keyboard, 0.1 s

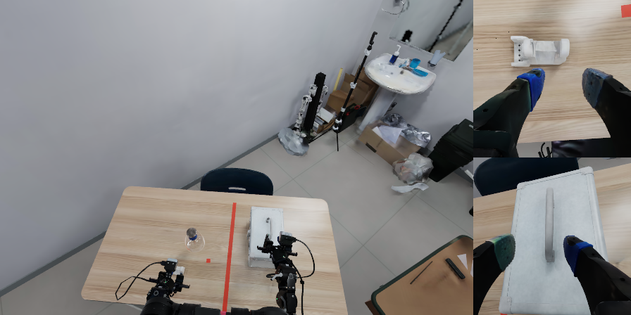R 160 1002 380, -9 48 87, 95 29 -6, 44. L -256 1136 263, 9 82 57, 99 1 -16, 35. Camera 1242, 0 78 63, 100 -1 0

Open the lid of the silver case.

R> d1 f8 w11 x12 L> x1
